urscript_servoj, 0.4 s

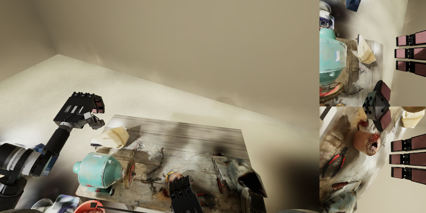R joints 96 -93 -145 -35 30 -76 -46, 333 -94 189, 50 77 -40, 87 -41 29, 51, tips -26 91 162, -28 142 169, -35 165 146, -31 184 120. L joints 64 66 108 108 5 -33 147, 603 298 439, 43 -84 -33, -82 -51 25, 65, tips -26 -97 159, -18 -165 176, -26 -185 150, -24 -204 122. Torso joints 294. Base. Camera 109 1 1013, 71 0 -71, 0 -100 0
servoj([1.6793, -1.6171, -2.5288, -0.6070, 0.5235, -1.3302, -0.7942]) # right
rq_move(144) # right
set_thumb([-0.026, 0.091, 0.162]) # right
set_index([-0.028, 0.142, 0.169]) # right
set_middle([-0.035, 0.165, 0.146]) # right
set_ring([-0.031, 0.184, 0.120]) # right
servoj([1.1220, 1.1529, 1.8910, 1.8806, 0.0799, -0.5820, 2.5738]) # left
rq_move(120) # left
set_thumb([-0.026, -0.097, 0.159]) # left
set_index([-0.018, -0.165, 0.176]) # left
set_middle([-0.026, -0.185, 0.150]) # left
set_ring([-0.024, -0.204, 0.122]) # left
set_torso([0.294])
set_base([0.000, 0.000, 0.0000])

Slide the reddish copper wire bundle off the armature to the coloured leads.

rq_move(146) # right
set_thumb([-0.027, 0.091, 0.161]) # right
rq_move(121) # left
set_ring([-0.025, -0.204, 0.122]) # left
set_base([0.020, 0.002, 0.0060])
